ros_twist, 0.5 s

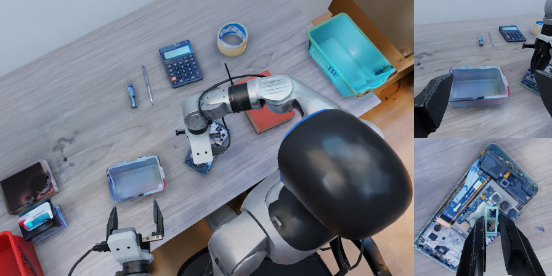R 241 67 26, -21 9 -97, 38 93 0, 13. L 166 274 161, 89 -40 -24, -39 -92 6, 82. Camera 47 167 791, 26 -16 -95, -54 -84 0

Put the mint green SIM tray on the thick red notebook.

right_twist: {linear: {x: -0.001, y: -0.028, z: 0.068}, angular: {x: -0.01, y: 0.00, z: 0.00}}
right_gripper: {position: 0.000}
left_twist: {linear: {x: 0.000, y: 0.000, z: 0.000}, angular: {x: 0.00, y: 0.00, z: 0.00}}
left_gripper: {position: 0.082}
